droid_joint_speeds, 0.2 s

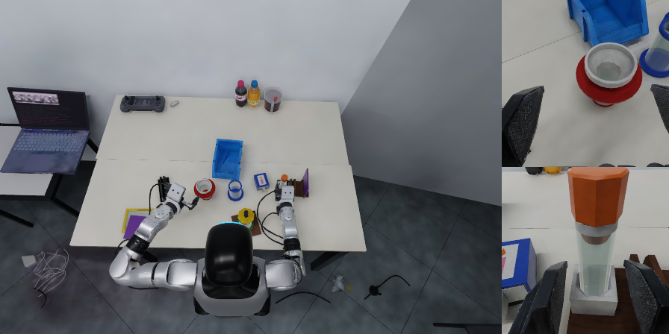R joints -17 -22 3 8 22 11 -4, 398 -201 49, 97 2 -24, 2 -100 -1, 45. L joints -9 75 0 -27 -73 35 0, 317 182 143, 78 -39 -50, -47 -88 -4, 82. Camera -102 -35 1129, 48 -2 -88, 0 -100 2

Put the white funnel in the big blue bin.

[0.40, -0.04, -0.01, -0.60, 0.05, 0.17, -0.09, 0.45, -1.21, -0.01, -0.78, 0.42, 0.11, 0.59, -0.51, 0.00]
